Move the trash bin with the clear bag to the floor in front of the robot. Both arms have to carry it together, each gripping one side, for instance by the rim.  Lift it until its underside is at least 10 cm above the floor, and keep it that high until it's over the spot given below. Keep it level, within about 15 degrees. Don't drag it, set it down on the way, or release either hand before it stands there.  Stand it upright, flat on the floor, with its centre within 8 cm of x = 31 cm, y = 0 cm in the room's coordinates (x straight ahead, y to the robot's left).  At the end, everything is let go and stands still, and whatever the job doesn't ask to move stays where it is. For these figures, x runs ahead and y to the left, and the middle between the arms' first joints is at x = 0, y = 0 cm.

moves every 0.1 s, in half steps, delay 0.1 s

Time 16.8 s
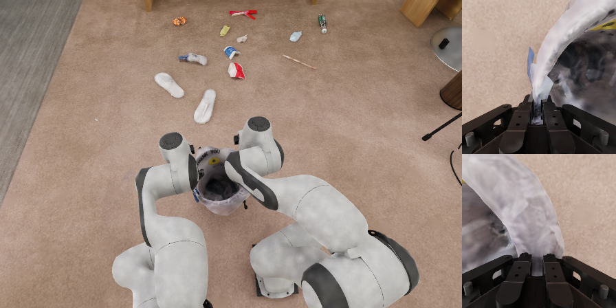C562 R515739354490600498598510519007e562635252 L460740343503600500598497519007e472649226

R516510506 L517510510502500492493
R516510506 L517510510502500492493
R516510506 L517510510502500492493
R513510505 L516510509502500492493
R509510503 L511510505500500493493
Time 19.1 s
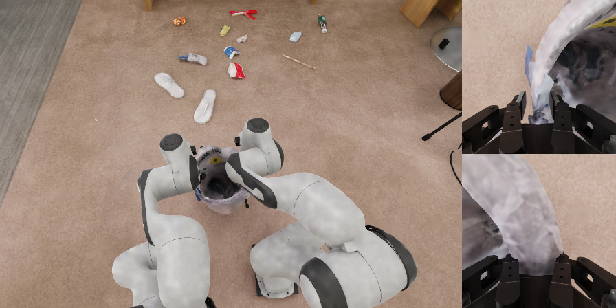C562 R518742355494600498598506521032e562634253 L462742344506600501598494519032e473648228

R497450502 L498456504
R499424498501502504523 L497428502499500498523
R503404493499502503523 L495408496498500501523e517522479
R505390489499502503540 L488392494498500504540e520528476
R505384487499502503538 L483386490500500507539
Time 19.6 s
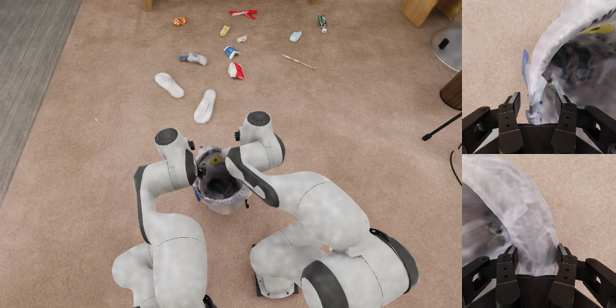C562 R518732357494600498598506521056e563635251 L463733346510599501598490519055e473648228

R505386487501502502528 L481384486500500507530
R505388487501502502516 L480386482501500509521
R504420485 L482418481498500508508
R501450484 L485448481498500508500
R500476483 L486474480498500508500
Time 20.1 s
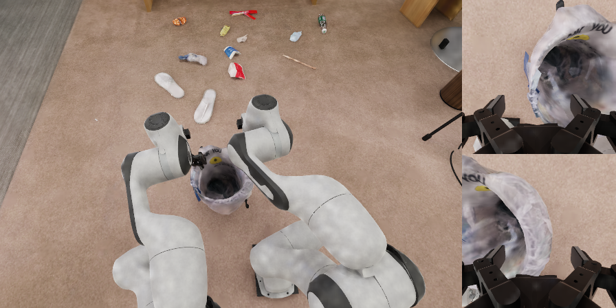C562 R519716358493600500598507520085e565637247 L462716346510599502598489518085e474650226

R499490481 L486488480498498508500
R499492481 L486490480497498509500
R497492482 L486490480497498509500
R497490485 L490488482497498507500
R496490488 L494488487
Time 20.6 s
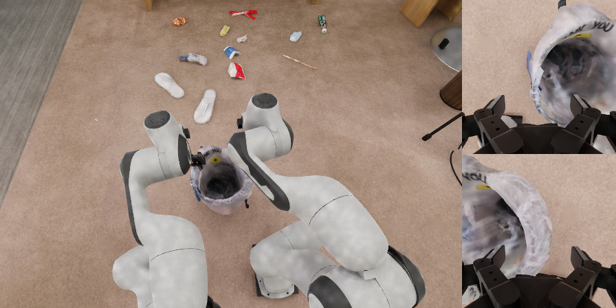C562 R519715357494600499598506520085e565637246 L461716345508600500598492518085e475650226

R499492491 L498490494
R499494496 L499496498
hold
hold
R500504500
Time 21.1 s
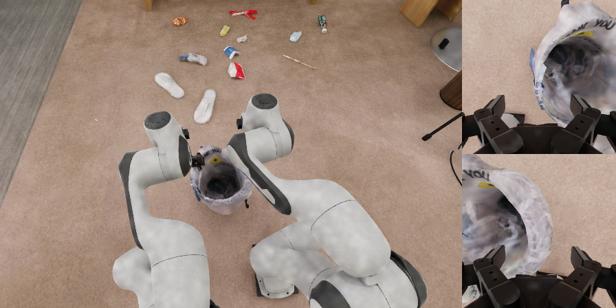C562 R519714355494600499598506520085e566638244 L460714344506600501598494519085e475652224

R498506501
R498506501
R497506499
R498506501
R498504501
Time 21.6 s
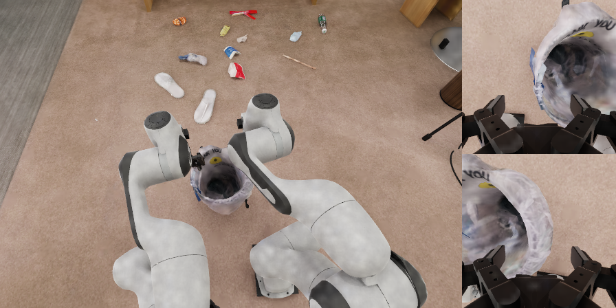C562 R519714355493600499598507519085e566638244 L460714344506600501598494519085e475652224

R498504501
hold
hold
hold
hold
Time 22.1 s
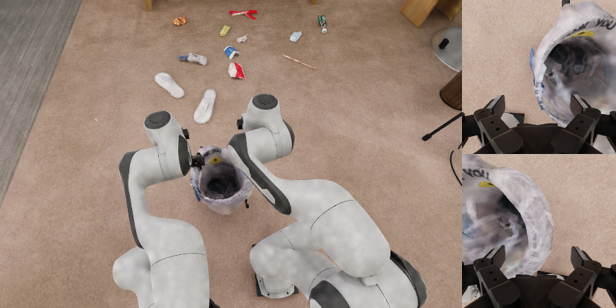C562 R519714355493600499598507519085e566638244 L460715344507600500598493519085e475651225

hold
hold
hold
hold
hold
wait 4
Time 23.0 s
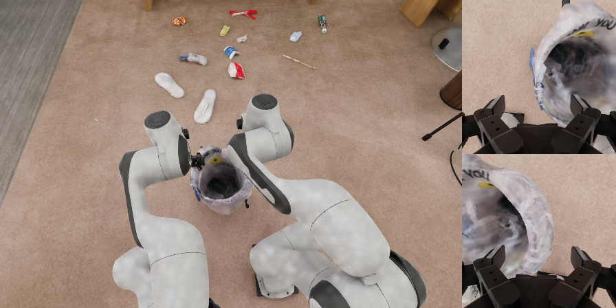C562 R519715355493600499598507519085e566638245 L460715344507600500598493519085e475651225

hold
hold
hold
hold
hold
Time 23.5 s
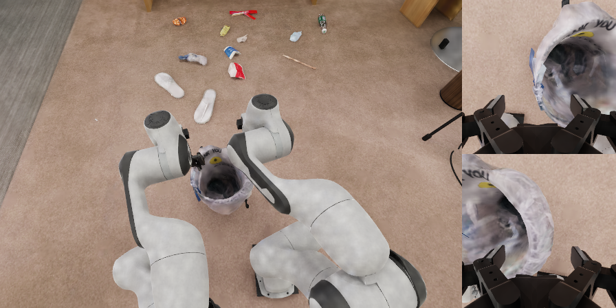C562 R519715355493600499598507519085e566638245 L460715344507600501598493519085e475651225

done
